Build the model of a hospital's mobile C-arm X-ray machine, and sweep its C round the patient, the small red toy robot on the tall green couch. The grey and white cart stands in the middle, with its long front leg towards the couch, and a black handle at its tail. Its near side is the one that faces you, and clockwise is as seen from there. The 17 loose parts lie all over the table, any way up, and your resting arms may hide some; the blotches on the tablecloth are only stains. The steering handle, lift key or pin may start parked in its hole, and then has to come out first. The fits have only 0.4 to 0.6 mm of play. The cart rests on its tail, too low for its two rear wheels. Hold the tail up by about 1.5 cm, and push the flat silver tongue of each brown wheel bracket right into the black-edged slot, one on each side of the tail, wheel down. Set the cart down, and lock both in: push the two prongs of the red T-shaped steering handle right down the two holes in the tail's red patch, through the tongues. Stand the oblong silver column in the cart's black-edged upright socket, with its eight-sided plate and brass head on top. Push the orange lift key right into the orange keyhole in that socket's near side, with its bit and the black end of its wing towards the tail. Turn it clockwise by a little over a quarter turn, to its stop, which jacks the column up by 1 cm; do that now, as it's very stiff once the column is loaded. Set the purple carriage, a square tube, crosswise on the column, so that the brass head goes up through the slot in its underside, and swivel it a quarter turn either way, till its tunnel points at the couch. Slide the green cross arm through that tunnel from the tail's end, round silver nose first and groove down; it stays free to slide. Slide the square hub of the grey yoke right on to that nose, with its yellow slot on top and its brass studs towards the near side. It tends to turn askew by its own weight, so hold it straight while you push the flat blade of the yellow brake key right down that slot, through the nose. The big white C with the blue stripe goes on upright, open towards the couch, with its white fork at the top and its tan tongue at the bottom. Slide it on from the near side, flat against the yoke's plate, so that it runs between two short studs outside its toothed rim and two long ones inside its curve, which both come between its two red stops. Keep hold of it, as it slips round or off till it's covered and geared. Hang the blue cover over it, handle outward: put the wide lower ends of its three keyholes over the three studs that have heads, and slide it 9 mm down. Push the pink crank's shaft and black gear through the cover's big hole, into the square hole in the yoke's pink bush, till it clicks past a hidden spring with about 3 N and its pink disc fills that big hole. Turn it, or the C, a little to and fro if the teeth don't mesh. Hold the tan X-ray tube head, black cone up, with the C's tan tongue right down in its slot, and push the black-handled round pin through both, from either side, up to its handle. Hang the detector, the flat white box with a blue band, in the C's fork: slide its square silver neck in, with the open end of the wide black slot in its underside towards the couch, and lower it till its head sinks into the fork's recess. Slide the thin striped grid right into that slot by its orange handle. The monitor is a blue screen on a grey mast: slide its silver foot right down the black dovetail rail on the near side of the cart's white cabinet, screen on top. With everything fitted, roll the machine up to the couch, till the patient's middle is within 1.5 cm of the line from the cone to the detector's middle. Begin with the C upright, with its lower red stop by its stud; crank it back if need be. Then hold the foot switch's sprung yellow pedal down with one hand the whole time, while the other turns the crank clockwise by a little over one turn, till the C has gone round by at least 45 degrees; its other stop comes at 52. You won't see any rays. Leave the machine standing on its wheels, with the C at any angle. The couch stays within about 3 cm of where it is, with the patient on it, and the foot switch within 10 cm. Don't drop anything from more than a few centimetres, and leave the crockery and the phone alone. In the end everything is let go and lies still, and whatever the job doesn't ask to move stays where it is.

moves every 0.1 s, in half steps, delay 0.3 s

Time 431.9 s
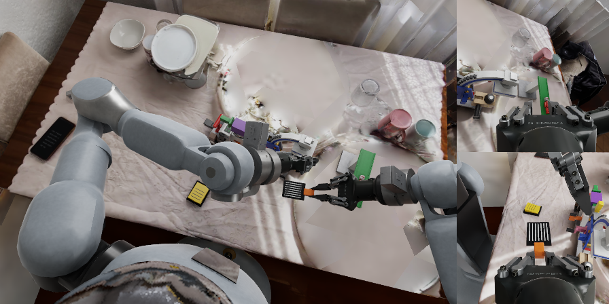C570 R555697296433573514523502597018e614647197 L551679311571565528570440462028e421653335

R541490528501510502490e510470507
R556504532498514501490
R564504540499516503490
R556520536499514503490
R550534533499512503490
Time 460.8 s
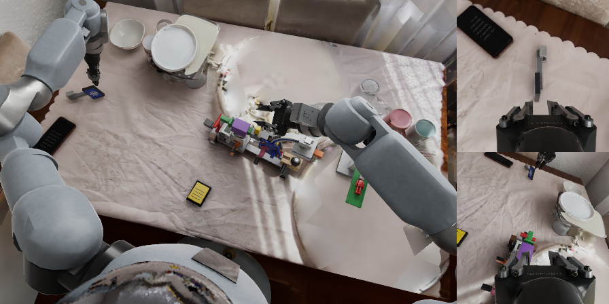C570 R515691349443570543524464590032e608634242 L377730403469595496482498598026e378644318

hold
hold
L497504499
L495510498
L495512498
L495514498
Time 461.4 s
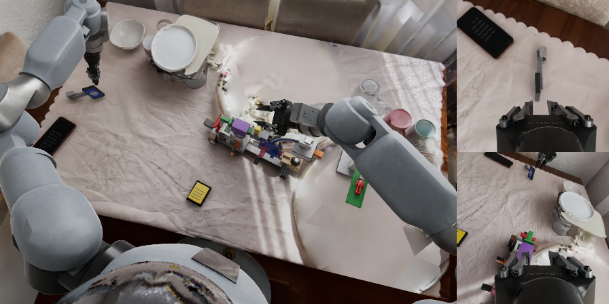C570 R515691349443570543524464590032e608634242 L377730403469595496482498598026e378642319

L493514499
L495516498500498500500
L495516498
L495516498
L493516499
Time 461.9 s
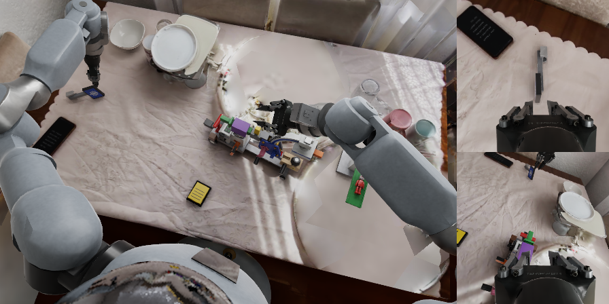C570 R515691349443570543524464590032e608634242 L376732403469595496482498598026e378643318

L495512498
L495512498
L496514500
L495516498
L495516498502500499500e501518493
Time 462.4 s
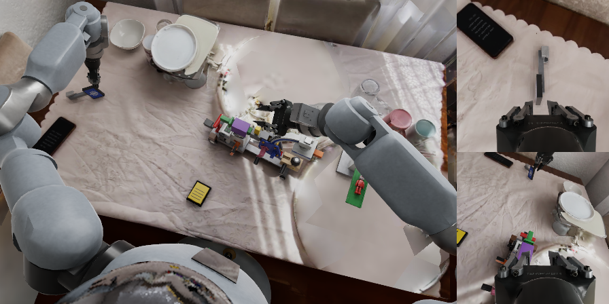C570 R515691349443570543524464590032e608634242 L375736402469595496481498598026e378644318

L495516498e501518493
L497516499
L500516500
L496516500
L493516499
